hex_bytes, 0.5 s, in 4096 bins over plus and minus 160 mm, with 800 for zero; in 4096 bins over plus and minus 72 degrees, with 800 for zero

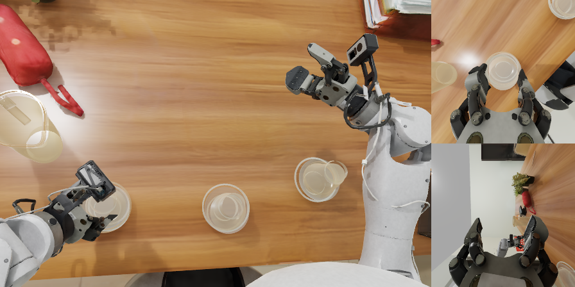R 271 572 359, -82 0 57, 0 100 0, 96. L -98 764 93, 45 79 42, 68 0 -73, 60. Camera 864, 18 94 30, 98 -18 0

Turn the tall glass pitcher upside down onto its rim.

80080080080080080036A7FF7FE8038027FD7FC371
